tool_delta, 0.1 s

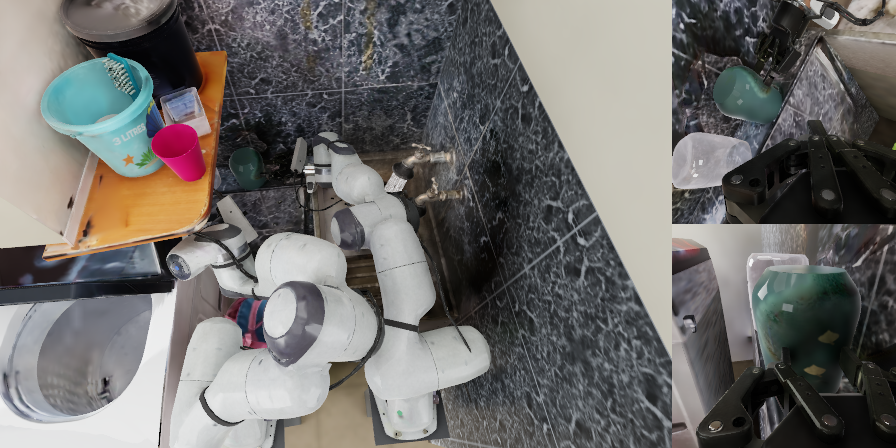R -284 1077 816, -98 15 11, 11 0 99, 53. L -304 967 556, 18 62 77, 53 60 -61, 1. Camera 1313, -1 88 47, 100 1 0

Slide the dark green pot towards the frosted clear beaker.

R503500496501500500499 L500500500500500500499
